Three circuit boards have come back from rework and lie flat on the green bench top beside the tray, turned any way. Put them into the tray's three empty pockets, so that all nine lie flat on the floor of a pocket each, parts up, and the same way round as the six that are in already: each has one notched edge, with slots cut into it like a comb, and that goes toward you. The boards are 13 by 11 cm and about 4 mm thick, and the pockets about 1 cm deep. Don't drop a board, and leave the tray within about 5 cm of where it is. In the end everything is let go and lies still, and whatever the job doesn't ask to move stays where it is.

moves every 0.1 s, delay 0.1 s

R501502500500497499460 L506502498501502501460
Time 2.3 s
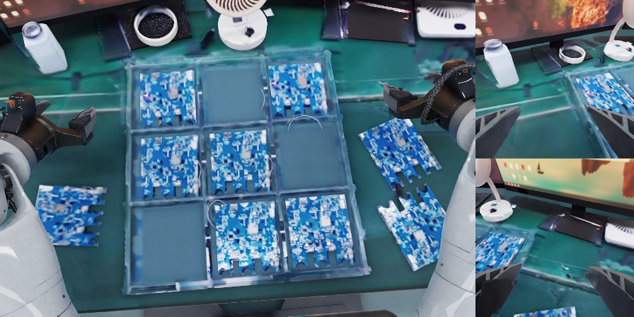C570 R577666351475559577595501530079e570659234 L425668340517560578598496482079e448660224

R502503501500495497460 L512504497502505503460
R505505502501489494460 L527506493504511506460
R505506502501484492472 L539506490505515508467
R510508502501479489484e533490508 L554507485506520511480e510499476
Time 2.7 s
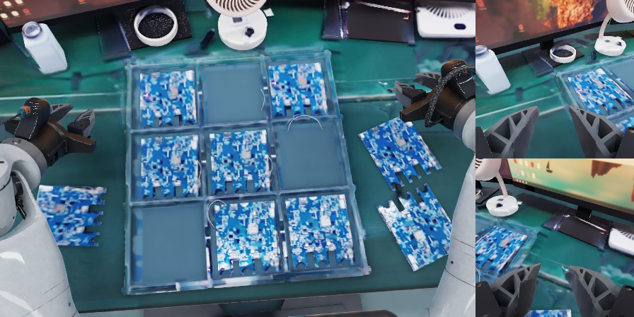C570 R578667351469559574591495541030e575658235 L432669339522557579596503471029e449660220

R510506502502475487494e538486511 L562507484508524514492e507498474
R512506502502474486500 L568507483508526514500
R512507501502474486500 L567507483508526515500
R511507501503474486500 L567507484508526515500
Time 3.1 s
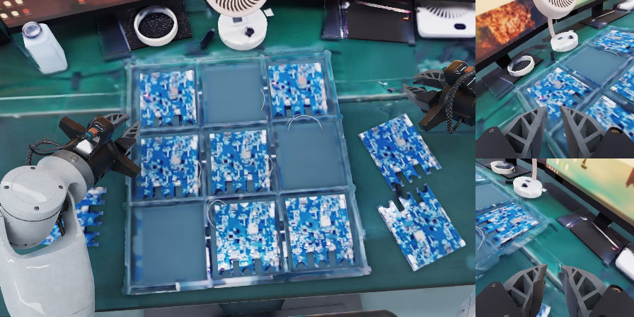C570 R581670352455563563568478570019e589652239 L456671334536555575578526444015e450659211

R511507500503473486500e541472511 L568507485507526515500
R510506499503473486500e541468511 L568506487507526515500
R513508497503474485500 L569504488508527515500
R510508496503474486500 L569504489508527515500
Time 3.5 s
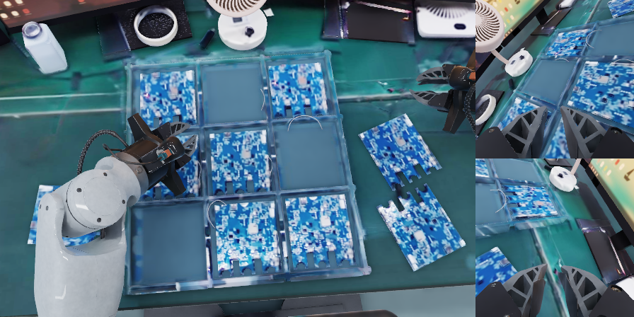C570 R584672351446569548530463588019e603642245 L483674329549558565545547424015e445658211

R510507496503474487500e523472516 L569506489507526516500
R510506496504474487500e523470514 L569506491507526516500
R512508494504474485500 L569505492507527516500
R509508493504474486500 L568506493506527516500
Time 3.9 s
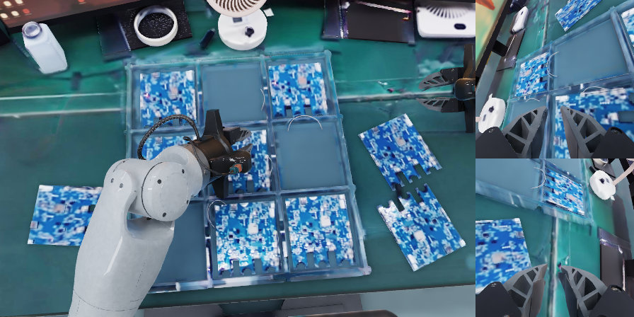C570 R587675349445577531487455588019e611632251 L510677326556565552504560420015e443659224

R509506493504474487500 L569505494506526516500
R509506493505475488500e512478509 L566505496506525516500
R509506493505476488500e513477506 L564505496506525515500
R511509490503479488500 L555506498505522513500
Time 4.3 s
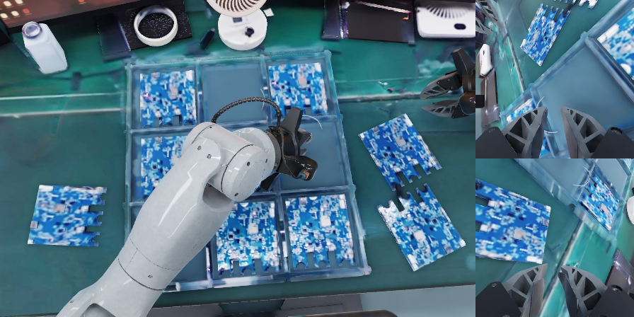C570 R590678346449584518448454572019e613626256 L536680325556575536462562431015e450657245

R507508492503481490500 L546507499504518512500e525481544
R505507493503485493500 L536508500503514510500e520482536
R505507494503488494500e512479499 L530507501503512509500
R505508494503488494500e523452500 L529508500502512509500
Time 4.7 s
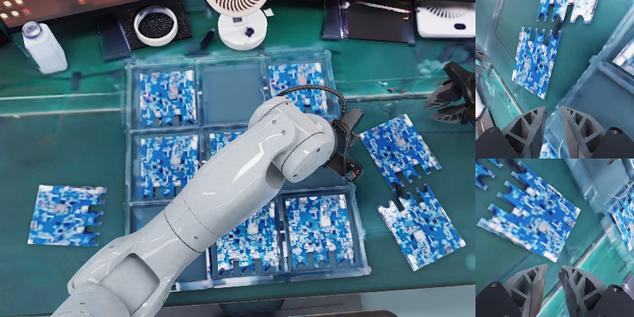C570 R592681343456589511427457554019e616621257 L554683325551581527438557446015e460651261

R509509490502487492500 L529508500502512509500
R511509489502487492500e515443508 L527508501502511508500
R512509489502487492500e509449510 L525508501502510507500
R512509490501489494500e504462509 L519507501502508505500e515482517
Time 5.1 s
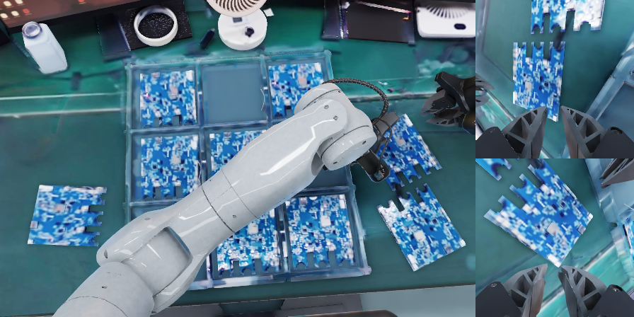C570 R592685342461592509418461541019e622606259 L565686325546586521424550459015e470644268

R511508492501491495500e502474507 L513507501501505504500e509484515
R510507495501495496500 L504508503501502503500
R506506499 L502508501
R502507501 L500509500
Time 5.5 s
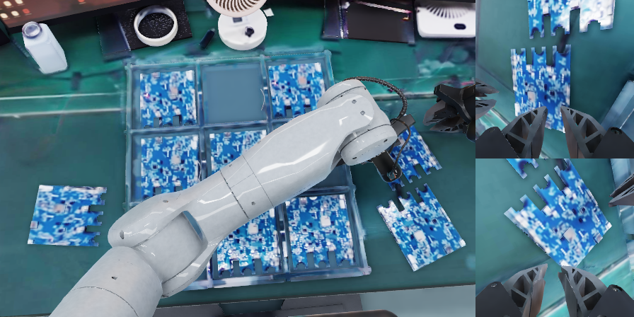C570 R595688340465593507412465532019e622597262 L570688326543588519420547464015e474640272

R501509500 L500509499
R500508499 L500507499
R500506498 L500505499e496496505
R500504499 L500503499e496496506
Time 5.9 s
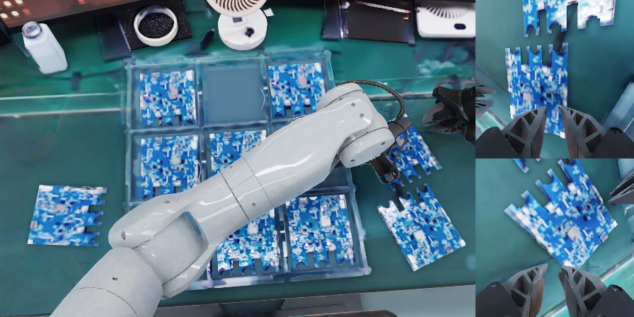C570 R596690340465593507412465532019e622598262 L570691326544588519420547464015e474640272

R500502499 L498501502
hold
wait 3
R499502498 L499502498
R498503496 L499502496
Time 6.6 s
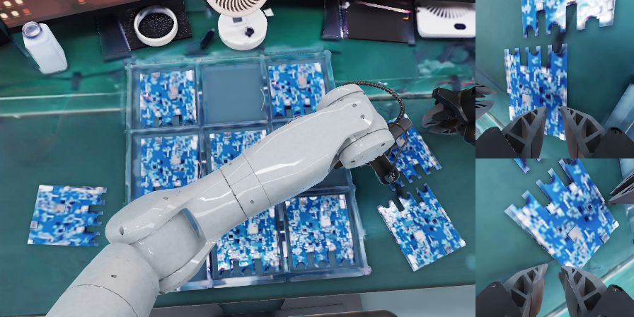C570 R595691340465593507412465532019e622598262 L570691326543588519420547464015e473639274

R498503496 L499502496
R500503496500499500500 L500502495
R500504496 L499503495500499500500
R499504495499499500500 L499503494
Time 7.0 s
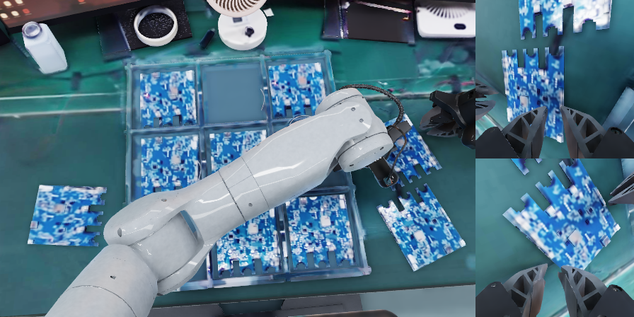C570 R595692339465593507412465531019e622598262 L570692324543588519420547464015e472640273

R499502496 L499502495
R499502496 L499502496500499501500e496498503
R498504496500499500500 L499503495e495498503
R499504496e500494501 L499502497
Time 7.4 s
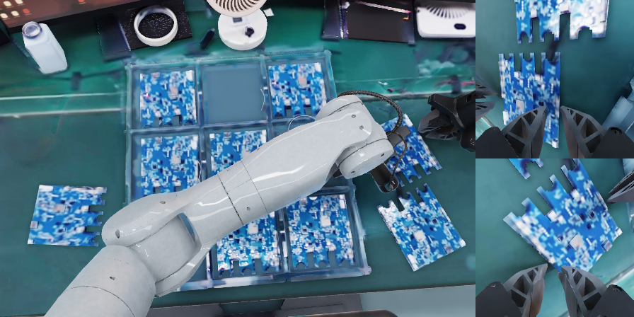C570 R594693337465593506411465530019e622598262 L569693322542588519420547462015e472640273

R500504497e500494502 L500502498
R501502500 L500502499
L500502499
R500501501 L500503499
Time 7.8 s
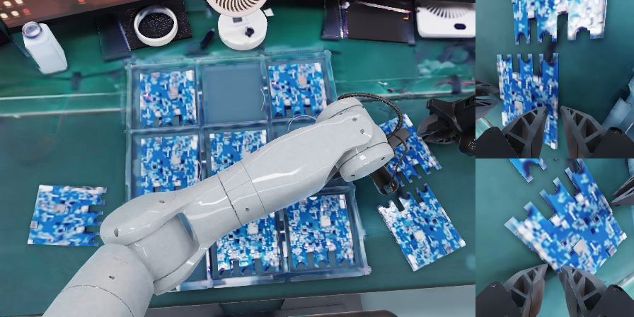C570 R594694336465594506411465530019e622597262 L569694322542588520420547462015e471640273

R501502501 L500503499
R501502500 L500503499
R500503500 L500503499
R500503500 L500503499
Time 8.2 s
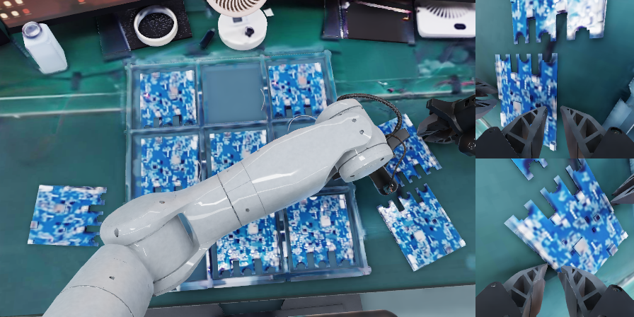C570 R594695337465593506411465530019e622597262 L569694322542588520420547462015e471640273

R500503500 L500503499
R500502500e499495504 L500503499
R500502500e499494504 L500503499
R500500500 L500500500
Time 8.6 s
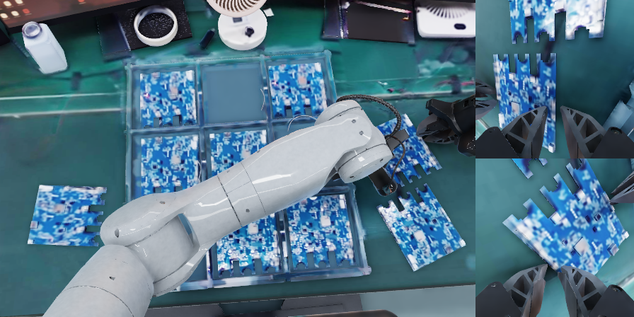C570 R594695337465593506412464530019e622596263 L569695322542588520420547462015e471640273

L500500500
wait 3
L500501500
L500502500
hold
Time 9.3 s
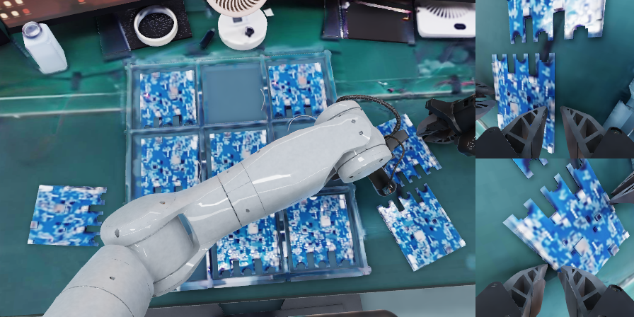C570 R594695337465593506411465530019e621596264 L569695322542589520420547462015e471640273

L501502499
L501502499
L501502499
L500503499
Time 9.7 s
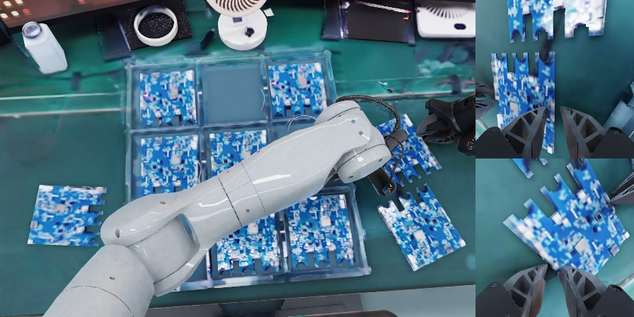C570 R594695337465594506411465530019e621596264 L569696322542588520420547462015e471640273

L500500500
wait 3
R500498499 L500499499
R499497499 L501497498
R498498498 L503498499
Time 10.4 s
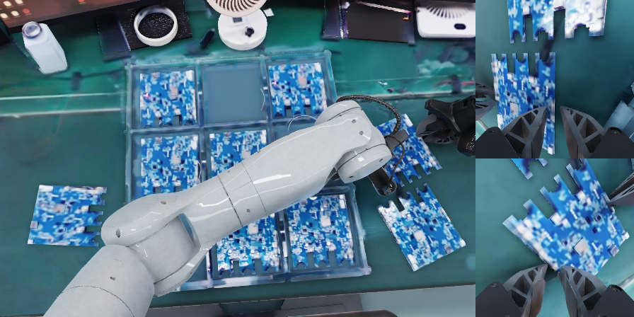C570 R594695336465594506411465530019e621596264 L569696322542589520420546462014e471640273

R499500499 L504500501
R497501499 L505501502
R495501498500500501500 L506500502501500499500
R493500497500499502500 L507497501
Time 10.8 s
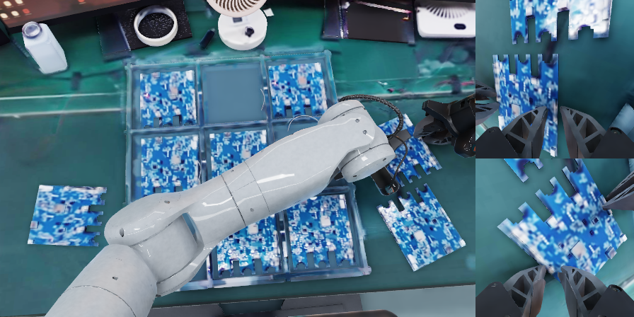C570 R592695336465594506411465530019e622595263 L571696322542588520420547462014e473640273

R491499496499499502500 L507495500501500498500
R489496496499499503500 L508491500
R486494495499498504500 L509488501501501497500
R483486494499498504500e502490497 L504480499501501497500
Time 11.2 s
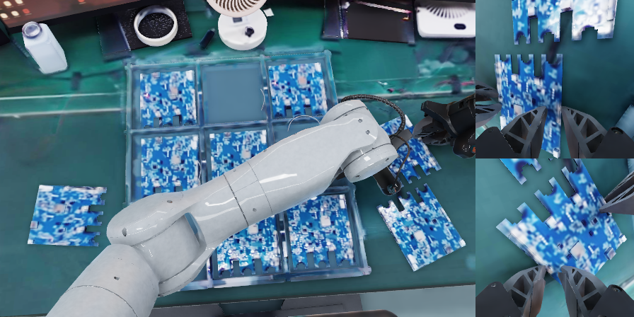C570 R592695336465594506411465530019e622595263 L571696322542589520420546462016e473640273

R479479493499499503500e504488494 L499473498501501497500
R467478489500500503500 L487473495502502496500e474500507
R456480485500501504500 L475476492502503496500e463502506
R443487477499502504500 L461483487502505497500
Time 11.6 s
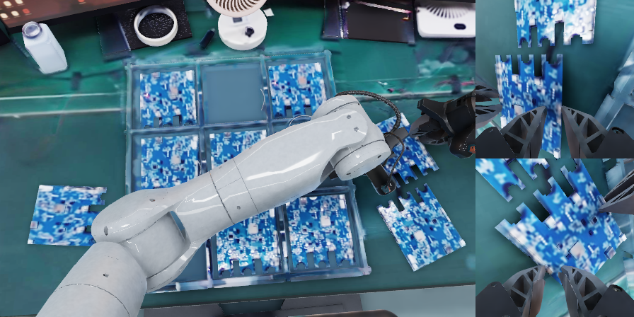C570 R586689333466594507412466532019e623592260 L565689320543588518420547463016e466640274

R435492473499502504500 L454487483502505497500
R431495469499502504500 L449491480501506497500
R431496469499502503500 L449492479501506497500
R431496468499502503500 L448493479501505497500
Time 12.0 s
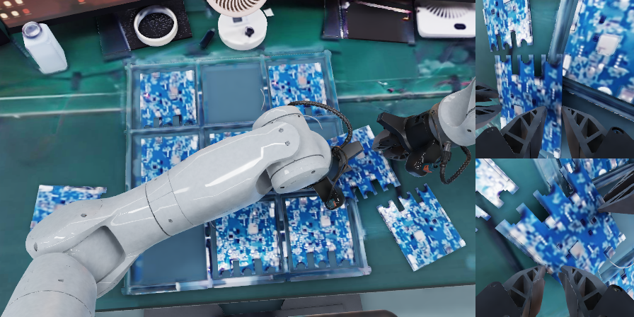C570 R566687324466594510414465538019e624591258 L544687312544588516417547469016e444642270

R431497468499502503500 L448494479501505497500e440489481
R432497468499502503500 L449494479501506497500e441484479
R432498468499501503500e489515523 L448494479501506498500
R432498468499501503500e485519527 L449494478501506497500
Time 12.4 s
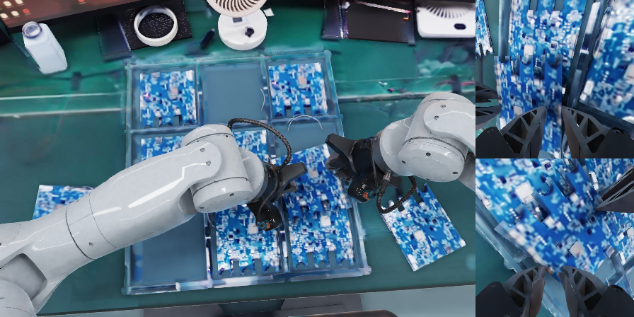C570 R543687314467593513418465544019e622593264 L520687303545588513415547476016e420638260

R432497469499502503500 L449494479501505497500
R432497469499502502500 L449494478500505497500
R432496470499501502500 L449494478500505497500
R432496470500501503500 L449495478500505497500
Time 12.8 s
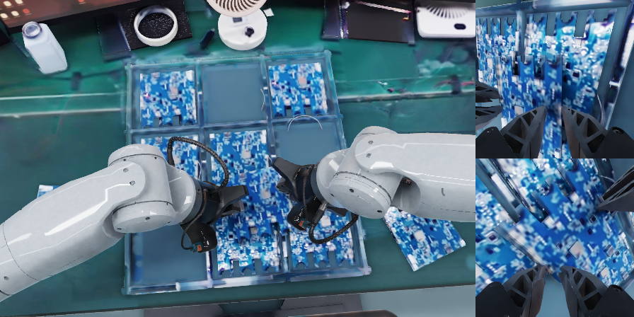C570 R520687303468594515421465551019e612600276 L497687294547588509414548482016e400625245

R433495471500501503500e454532534 L450495478500505498500
R433496472500501503500e448535530 L450497478500505498500
R432497473500502504500 L450498479500505498500
R439498477500502503500 L459499480500505497500
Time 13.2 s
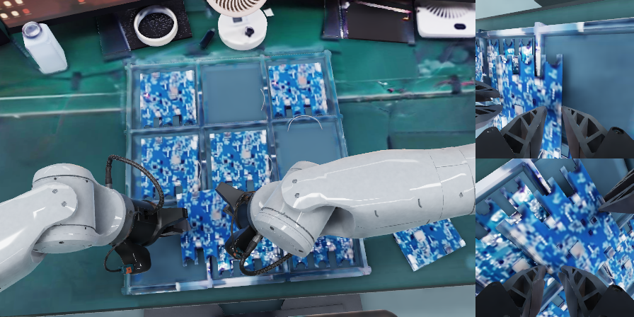C570 R497687292469594517424465556019e593611289 L473687286547588506413548488016e388605230

R447498481501501503500 L467499483499504497500
R461496489501500503500 L482499487499502497500
R473496493501500503500e480515500 L493498491499501497500
R484495499501500503500e492512497 L505496493499501496500
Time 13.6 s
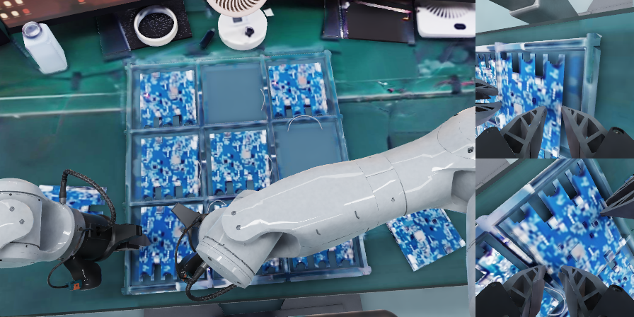C570 R482688284470594517426466558020e576618294 L458689280546589505412547492017e386591222

R488495500501499503500 L510496495499501496500
R491494503502499503500 L512495497499501496500
R492494503502499503500 L513495497499500495500
R492494503502499503500 L513495497500500495500
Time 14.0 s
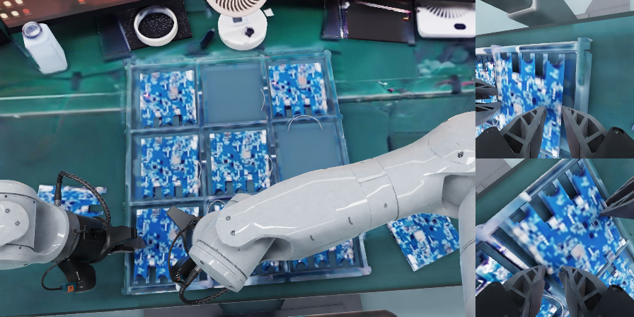C570 R481688283470594517426466558020e575620293 L456689279546589504412546492017e386590222

R492494503502499503500 L513495497500500496500
R492494503501499503500 L513495497500501496500
R493494502501499503500 L513495496499501496500
R493494503502499503500 L514495496499501496500
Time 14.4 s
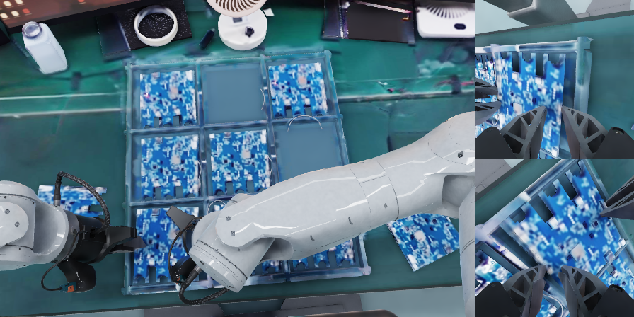C570 R481688283470594517426466558020e575620293 L456689280546589504412546492017e386590222

R493494504502500503500 L514495497499501496500
R493494504502500503500 L514494497500501495500
R492494504502499503500 L513494497500501495500
R492494504502499503500 L513495497499500496500
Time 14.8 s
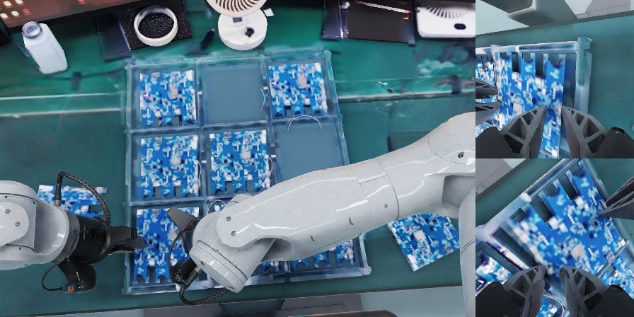C570 R481688283470594517427466558020e575620293 L456689280546589504412546492017e386590222

R492494504502499503500 L513495497499500496500
R492494504502499503500 L513495497500501496500
R493494504502499503500 L513494497500501496500
R493494504502499503500 L513494497500501496500
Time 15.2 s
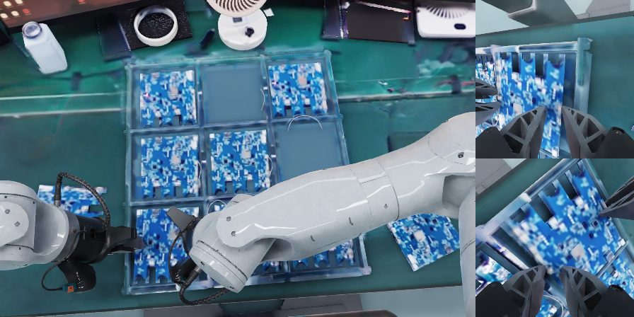C570 R481688283469594517426465558020e575620293 L456689279546589504412546492017e386590222

R493494504502499503500 L514495497500501495500
R493495504502499503500 L514495498499500495500
R493495505501499502500 L514494498499500496500
R493495507501498502500 L514495499500499496500
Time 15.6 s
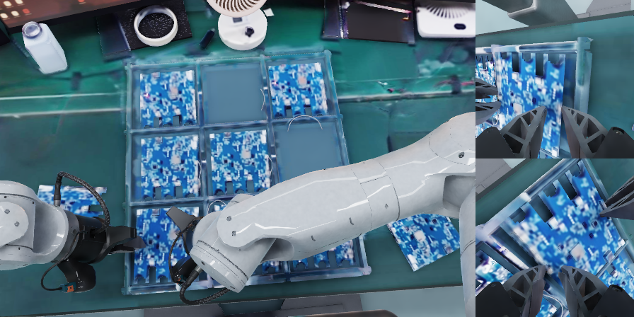C570 R481688283469594517426465558020e575620293 L456689280546589504412547492017e386590222

R494496509502497503500 L515496501500499496500
R494498508502497503500e504507495 L515498500500499496500
R494500508502498503500e503510493 L515500499499499495500
R493501504 L514501497499500495500
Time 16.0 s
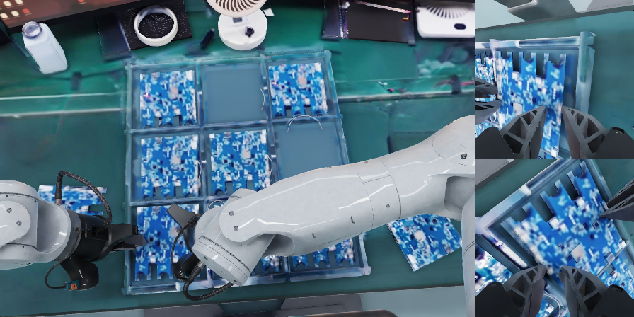C570 R481689285469594516424465555020e576621292 L456690281546589506412546490017e386591222

R493502504 L515502497499501495500
R493500504 L514501497500501496500
R493499503 L514499497500500496500
R496498503501500502500e502508494 L510498497500500496500
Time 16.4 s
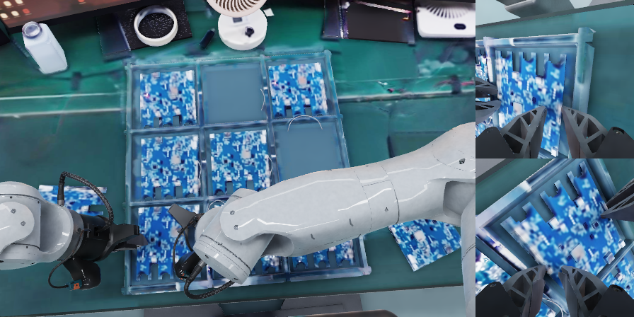C570 R481692285469594516425465556020e577623291 L456692281546589506412546490017e386593223

R499499504e503509493 L506498497499501497500
R501499503500501501500 L502499498499500499500
R503500504 L498500499
R504498504 L497498500
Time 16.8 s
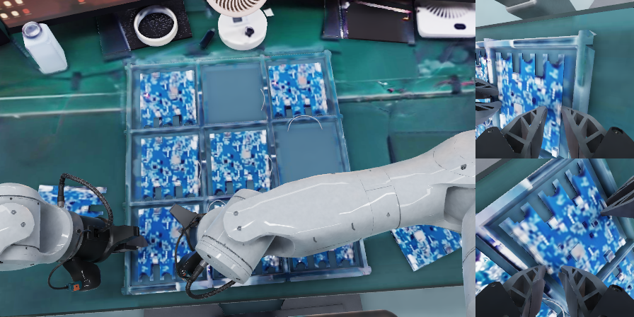C570 R481692285468593516425465556019e578625289 L457692281547588505413547489015e386592222

R504496504 L495497499
R502497503e503505496 L498498499
R501498503e501505496
hold
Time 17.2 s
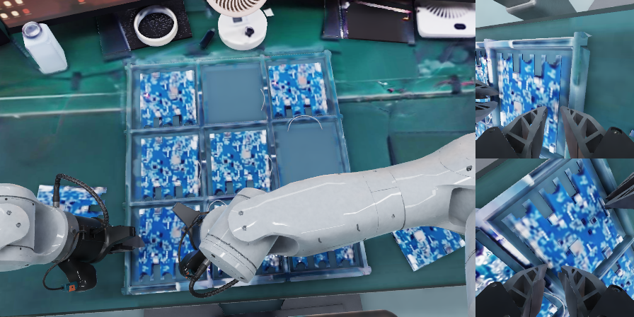C570 R482691286468593517425464555019e579625289 L455692280547588505413547489015e386591222

R500499503
R501499503
R501499503
R501500503
R500499502
R500499502
R501495503 L499495500
R503491503 L497491500
R500488505 L494489502501500501500
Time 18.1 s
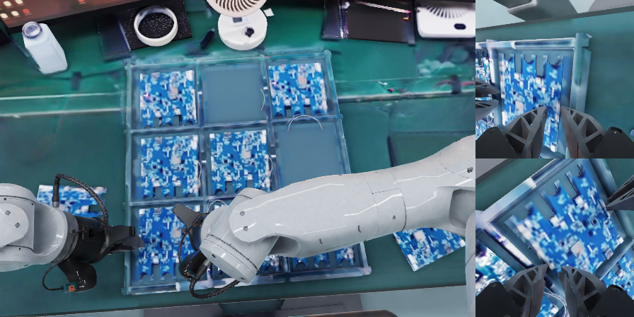C570 R483691285468593516425465556019e579626289 L455691280547588505413548489015e386590222

R497487506500499500500 L492489503501500502500
R484490508499494501500 L480490506503498504519
R473493511499490502500e483505503 L469492510505496506519
R460496516498486502500e472506505 L454497516508494509511
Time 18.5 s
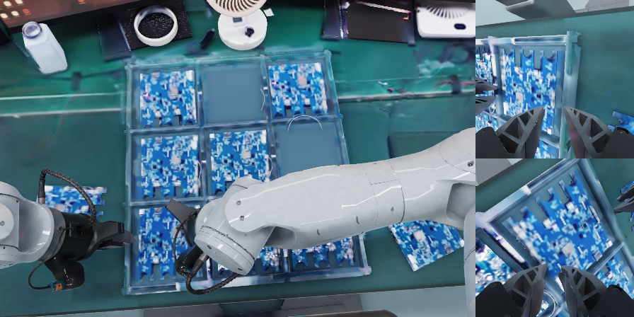C570 R479687286467594512421466551019e576624290 L449686282544589509411545489027e386584219

R451498517496482503500 L445500519509493510500
R443498520496480503500 L437502520510492512500
R439497523496480503500 L435503521511492512500
R438497522496481503500 L440503520510492511500
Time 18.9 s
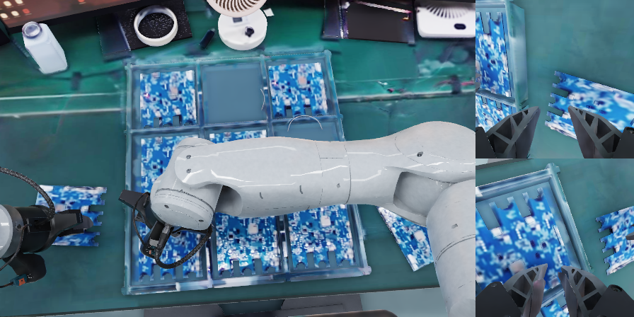C570 R459687290463593496411466529019e561625292 L427686290528592526407533486033e388575215

R440497521496482503500 L444502519509492511500
R453497517497486503500 L457502514508494508500e502491502
R464498514498491502500 L468502510506495506500e501493504
R480503510499496501500 L481507503502497504500
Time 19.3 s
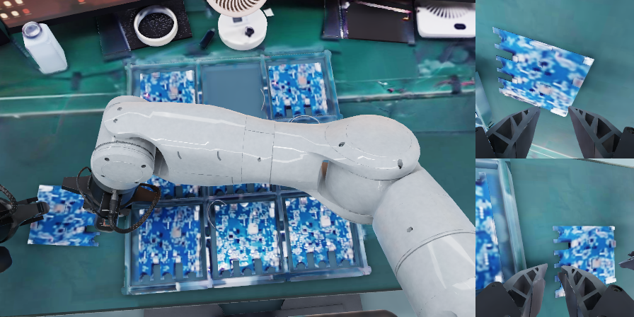C570 R438687295463591481407464508019e540621292 L408686297513591540405523480033e389572214

R489505506 L491509501
R498509504 L497512499
R500512501 L497514498
R500511501 L498512498
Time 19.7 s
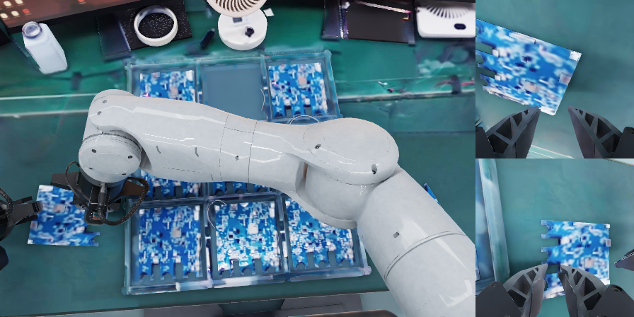C570 R434689297463591480407463506019e534620291 L404689298510591541404521479033e388573215

R500507501 L498509498
R500503501 L498505498
L498503498
L499502499
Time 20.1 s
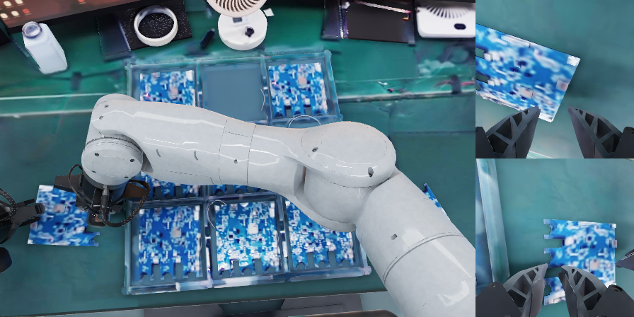C570 R434691296463591480407463506019e534621290 L404692297510591541405521479033e388575216

L499502499
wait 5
R500501500500499500500 L500501499
R501502500 L501502498
R501505499 L502505497
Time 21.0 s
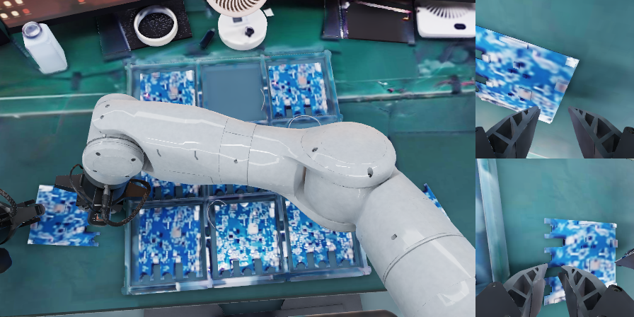C570 R434692297463591480407463506019e534622290 L404692297510591541404520478033e388575216

R501507497500499500500 L503507496500499500500
R502509497 L503508496
R502509498 L503508497
R502507499 L502506499
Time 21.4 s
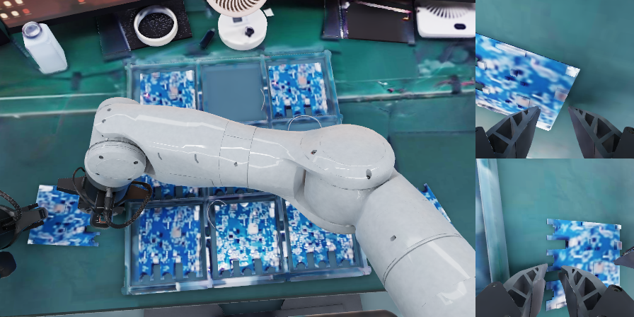C570 R434694296463590480407463505019e534622290 L405695296509591541405520478033e387576217

R501505499 L500504500
R501503500 L500502500
R501502499 L500502499
L500502499
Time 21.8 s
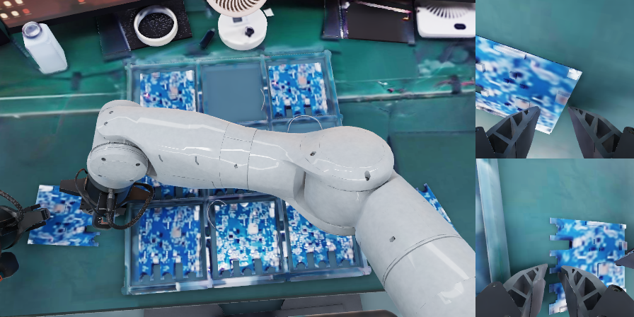C570 R435695296463590480407463505019e534623289 L405696296509591541405520478033e387577217

L500502499
L500502499
L500502498
L500502498
L500502498
R500499500 L501500498
R499496500 L502497498
R498498500 L503498498
R496499500 L504500500
R494500500 L506502501
R492500499500499501500 L509502501
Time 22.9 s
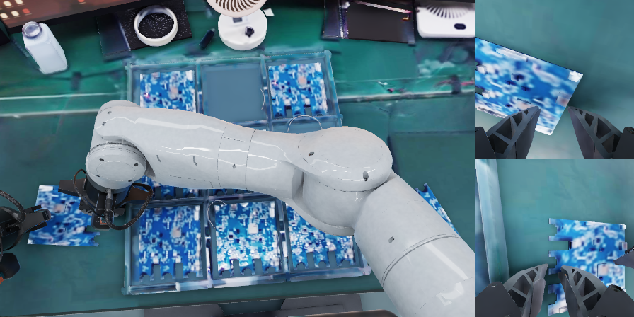C570 R434695296463591480407463505019e533623289 L406696296509591541405519477033e387577217

R492498498 L513501500500500498500
R492495497500499502500 L516501499500501496500
R491492496 L518498498500501495500
R489488495500500503500 L521495498500502495500
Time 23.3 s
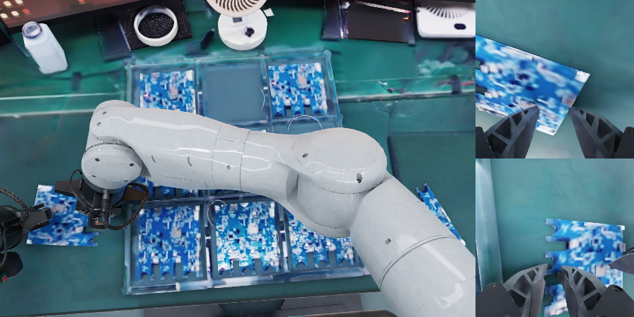C570 R433695296463591479407463504019e532622289 L406696296508591541405519477034e387577217

R495481496500501503500 L525487500499504495500
R501473498499503503500 L529481503500506495500
R514472502500508503500 L542479509501510495500
R524475503500511504500 L552481511500513496500
